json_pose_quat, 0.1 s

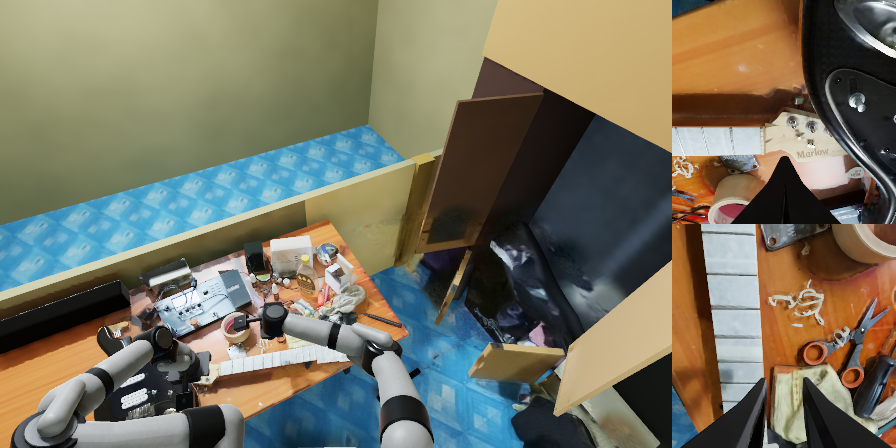R 432 152 122, -2 15 -99, 99 16 1, 22. L 293 338 153, 1 0 -100, -14 99 0, 0. Camera -72 -32 1179, 68 -3 -73, -3 -100 1
{"right": {"position": [0.432, 0.152, 0.122], "rotation": [0.057, -0.646, -0.759, -0.054], "gripper": 0.022}, "left": {"position": [0.293, 0.338, 0.153], "rotation": [0.006, -0.071, 0.997, 0.000], "gripper": 0.000}}

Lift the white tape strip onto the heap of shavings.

{"right": {"position": [0.427, 0.146, 0.122], "rotation": [0.056, -0.647, -0.759, -0.040], "gripper": 0.024}}
